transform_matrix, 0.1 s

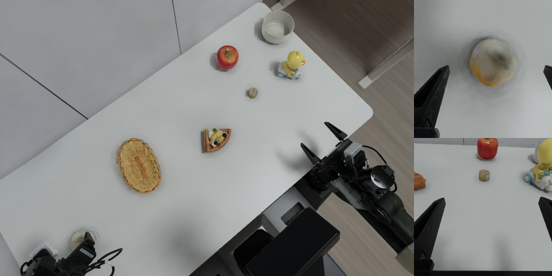R 126 -338 116, 100 -1 -4, -1 -100 4, 92. L 317 382 87, 56 8 -82, 14 -99 0, 92. Camera 173 33 839, 20 -16 -97, -63 -77 0
right matrix: 0.039 -0.008 0.999 0.126 0.043 -0.999 -0.010 -0.338 0.998 0.044 -0.039 0.116; gripper: 0.092
left matrix: 0.815 0.139 0.563 0.317 0.114 -0.990 0.079 0.382 0.568 0.000 -0.823 0.087; gripper: 0.092

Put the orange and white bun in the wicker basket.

left matrix: 0.813 0.146 0.563 0.319 0.119 -0.989 0.085 0.383 0.569 -0.002 -0.822 0.078
